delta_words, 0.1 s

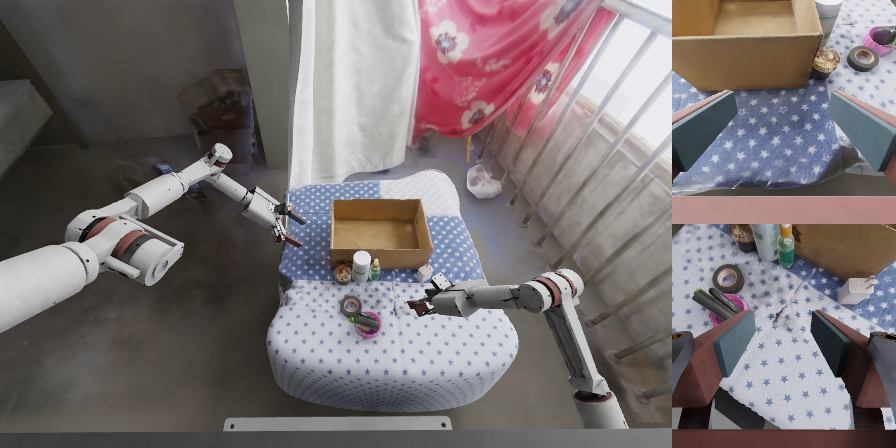R 204 710 381, -31 84 44, 84 2 54, 50. L -103 734 606, 71 71 -6, -8 0 -100, 78. Base. Camera 843, 0 75 66, 100 0 0

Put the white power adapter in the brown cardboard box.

R right 5 down 4 away 11 cw 4 open 1 L up 2 near 1 cw 1 B500500500
